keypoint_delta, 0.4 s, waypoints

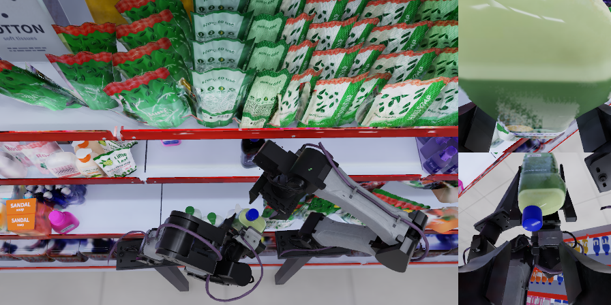R 86 979 299, -22 97 8, 79 22 -58, 59. L 50 1167 302, 50 17 85, 82 24 -52, 83. Camera 1178, 0 91 42, 100 0 0

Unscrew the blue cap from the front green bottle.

R479498498498498500496500514 L499496499466483525530504481
